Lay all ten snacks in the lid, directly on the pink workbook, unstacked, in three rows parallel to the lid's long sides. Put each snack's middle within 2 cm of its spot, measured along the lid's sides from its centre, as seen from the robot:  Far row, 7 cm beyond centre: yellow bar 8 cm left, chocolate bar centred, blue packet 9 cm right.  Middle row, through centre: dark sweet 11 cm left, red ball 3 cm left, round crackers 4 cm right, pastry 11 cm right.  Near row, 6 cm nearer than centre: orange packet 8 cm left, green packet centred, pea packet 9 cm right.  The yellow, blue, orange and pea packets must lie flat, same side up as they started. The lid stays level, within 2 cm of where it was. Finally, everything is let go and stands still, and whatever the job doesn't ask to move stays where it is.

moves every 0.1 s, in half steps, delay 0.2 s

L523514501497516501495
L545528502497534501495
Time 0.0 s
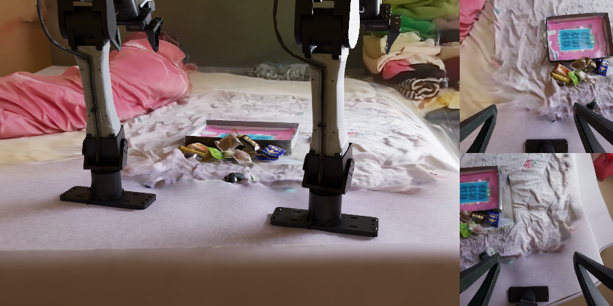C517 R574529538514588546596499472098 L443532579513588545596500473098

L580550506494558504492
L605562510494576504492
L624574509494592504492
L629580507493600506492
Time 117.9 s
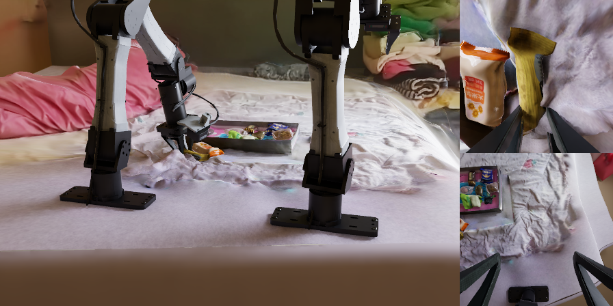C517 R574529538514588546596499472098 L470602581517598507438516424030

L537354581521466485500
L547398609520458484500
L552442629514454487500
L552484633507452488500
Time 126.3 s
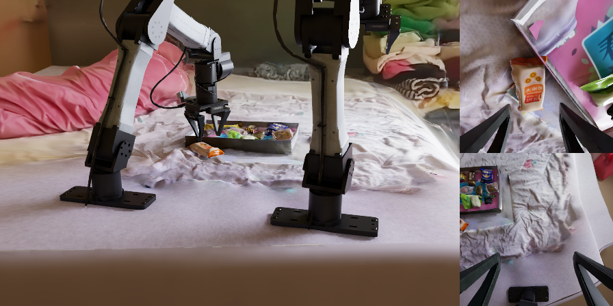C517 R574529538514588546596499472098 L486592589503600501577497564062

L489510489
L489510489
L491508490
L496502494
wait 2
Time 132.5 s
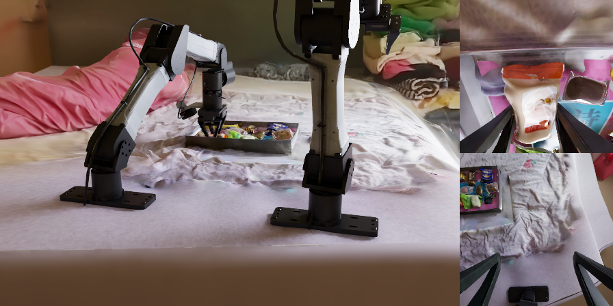C517 R574529538514588546596499472098 L489602616500600501521498598056

L496482505
L496482505
L496458505
L496436505
L499410508509512499505
L503396514514526502505
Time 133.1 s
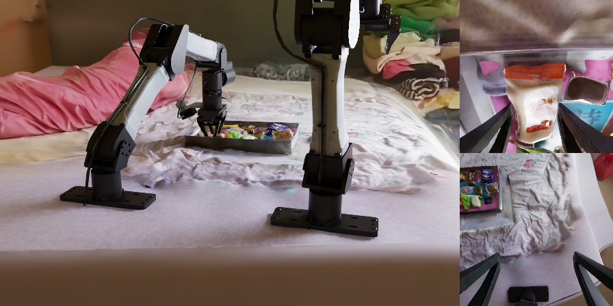C517 R574529538514588546596499472098 L489601615500600500521500598058

L505400509519552510513
L509406508523572516511
L512410497523586523515
L519398491524594525510
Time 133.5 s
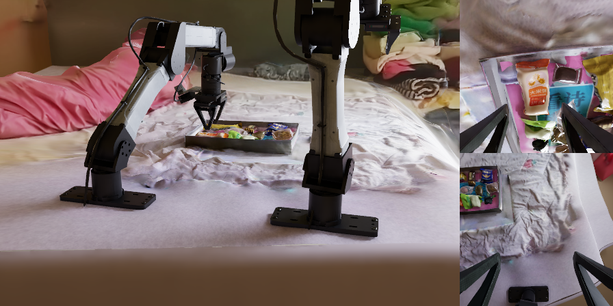C517 R574529538514588546596499472098 L487590615496600503532499595070

L529380484528598521515
L534372475529600519511
L537372464533602514511
L541380461537604511506
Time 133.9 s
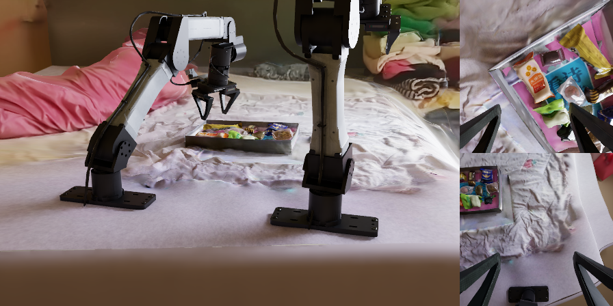C517 R574529538514588546596499472098 L490580613488598514570498572090

L531392457537602511500
L526400459538600512500
L500440480530582521500
L478476501524564530500
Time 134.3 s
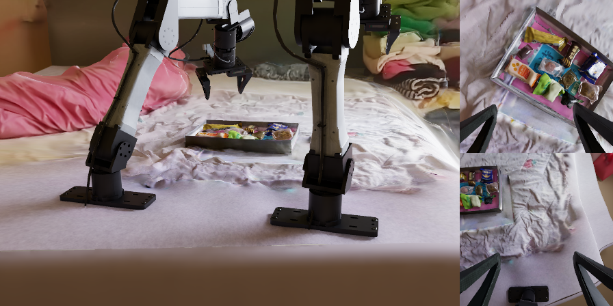C517 R574529538514588546596499472098 L497565608499593537595490529098

L477496508515542526500
L483496504507526518500
L490480502508516508500
L494474504508508501500
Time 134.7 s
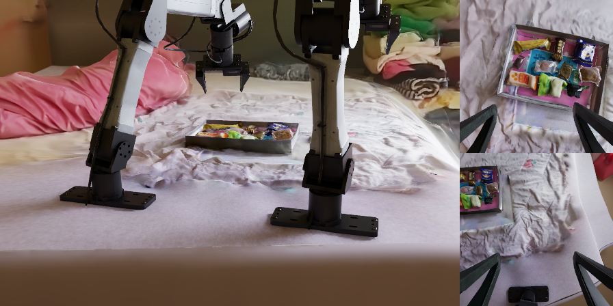C517 R574529538514588546596499472098 L496563606502589545600499499098

L495474502506506501500
L495470502507504499500
L495470502507504499500
L495470502507504499500
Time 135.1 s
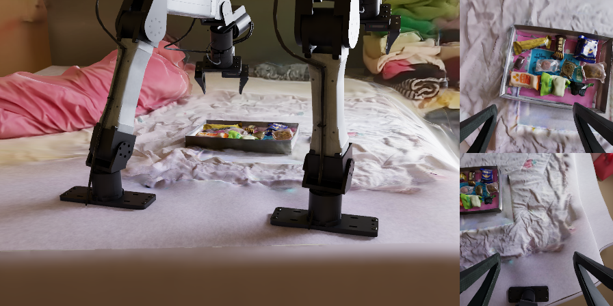C517 R574529538514588546596499472098 L496564607501589546600501495098

L495470502507504499500
L495470502507502499500
L495470502508502497500
L495470502508502497500
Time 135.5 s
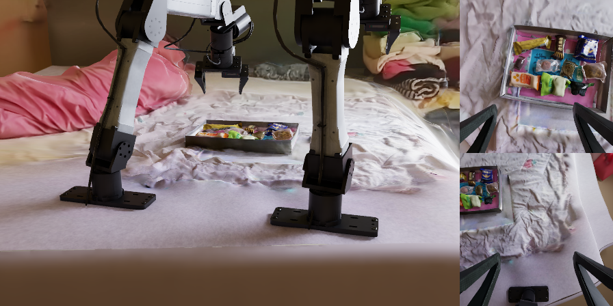C517 R574529538514588546596499472098 L496564607501589546600502495098

L497470501506502496500
L497470503506502496500
L497470503508502497500
L497470503508502497500
L497470503508502497500
L497470501506502496500
L497470501506502496500
L497472501506502496500
L497474503505502498500
L497476503505502498500
L497476503505502498500
L497476503505502498500
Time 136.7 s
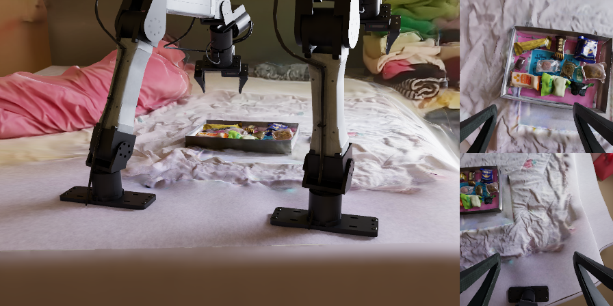C517 R574529538514588546596499472098 L495564607501589546600502495098

L497476503505502498500
